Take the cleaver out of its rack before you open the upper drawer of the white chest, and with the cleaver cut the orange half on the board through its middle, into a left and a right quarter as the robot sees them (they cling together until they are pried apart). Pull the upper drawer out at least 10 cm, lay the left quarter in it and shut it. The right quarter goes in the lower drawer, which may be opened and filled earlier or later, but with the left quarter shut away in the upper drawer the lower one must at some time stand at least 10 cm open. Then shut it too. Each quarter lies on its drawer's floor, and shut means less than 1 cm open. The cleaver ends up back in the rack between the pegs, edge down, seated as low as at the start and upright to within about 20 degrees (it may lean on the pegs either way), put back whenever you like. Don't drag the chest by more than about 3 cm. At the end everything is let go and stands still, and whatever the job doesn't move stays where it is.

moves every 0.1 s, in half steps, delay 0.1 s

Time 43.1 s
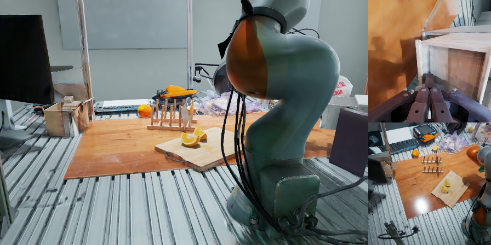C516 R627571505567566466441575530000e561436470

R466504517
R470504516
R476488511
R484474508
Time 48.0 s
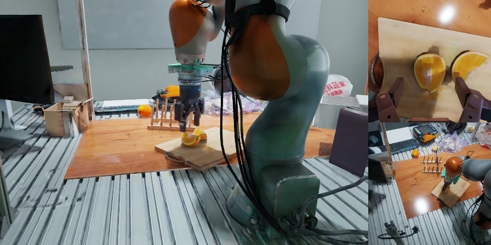C516 R506582500500600501439501421079e537419437

R502534495
R503534497
R503534497
R505530496
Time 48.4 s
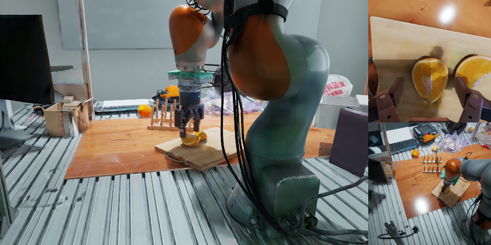C516 R506588500500600501439501421079e535421442

R505530496
R503532497
R505528496
R505516496497500499460
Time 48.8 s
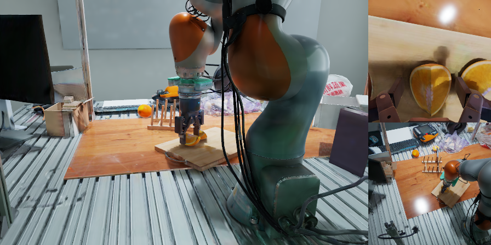C516 R506593500500600501439501421079e534423445

R504506499498500501460
R503502501500502500460
R503502501500502500460
R502502499500500500460
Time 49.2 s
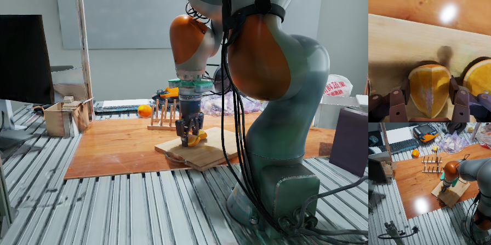C516 R506594500500600500439500421057e533424446

R502502499500500500460
R502502499500500500460
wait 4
R506468500
R509434501
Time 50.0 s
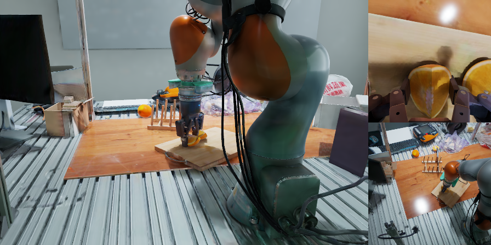C516 R507593499500600499439500421057e535422444

R530412512503496501490
R553408521503494501490
R575414523503496501490
R584420524503494501490
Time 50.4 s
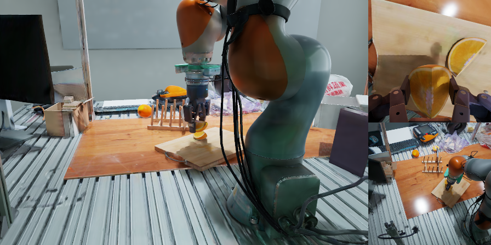C516 R514579499500600499443499418057e541418435

R590424521503494501490
R590424521504496500490
R591424521504496500490
R591424521503494501490
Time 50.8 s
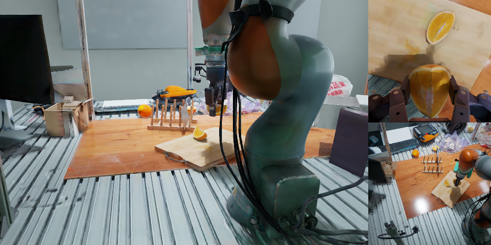C516 R531565502500600499450499414057e548415424

R591426521503496501490
R591426521503496501490
R586430518503496501490
R582434518503496501490
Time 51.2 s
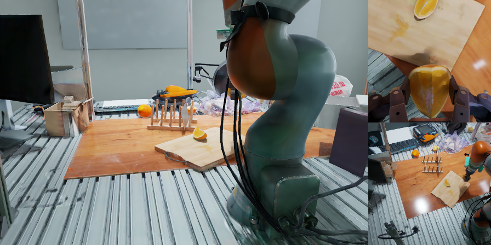C516 R549551504500600499456499410057e551414417

R549460511
R520484507
R503496501
hold
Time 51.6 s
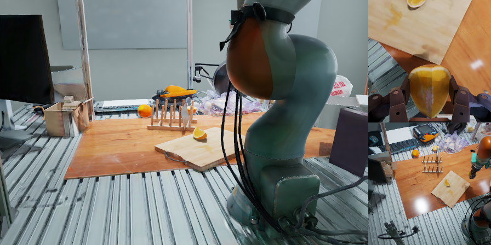C516 R557544506500600500457500410057e552414415

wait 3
R508500503e500500500
R528500506e502500506
R556502513e504502516
R586504517499502498490e508502527
R611504515e515504533
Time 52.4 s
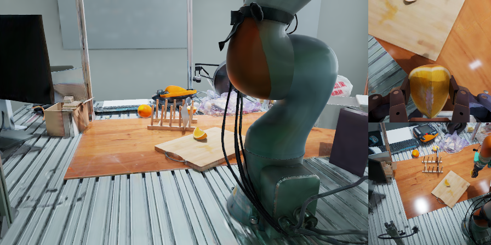C516 R564544508500600500458500409057e553414417

R632506510e522504536
R650508501e529506538
R660510488497506499490e538508537
R662512477497506499490e544508532
